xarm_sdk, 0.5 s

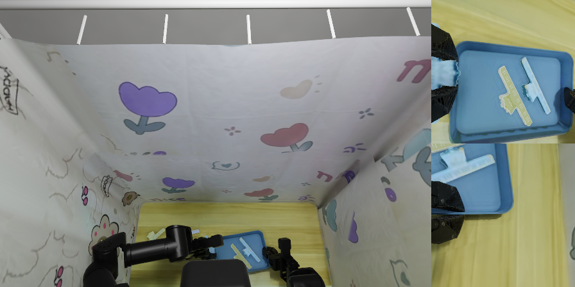R 275 -257 23, 51 28 -82, 17 -96 -22, 2. L 268 5 65, 9 -40 -91, -98 -20 -1, 35. Camera 76 -12 1446, 50 1 -87, 0 -100 -1
right.set_servo_cartesian([275.2, -257.1, 23.2, -164.6, -32.1, 1.6])
right.set_gripper_position(22)
left.set_servo_cartesian([267.6, 5.0, 64.6, -179.5, -24.3, -78.6])
left.set_gripper_position(317)

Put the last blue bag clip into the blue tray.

right.set_servo_cartesian([275.3, -257.0, 23.4, -164.7, -32.1, 1.6])
right.set_gripper_position(0)
left.set_servo_cartesian([241.7, -44.3, 43.2, -180.1, -24.7, -80.6])
left.set_gripper_position(0)
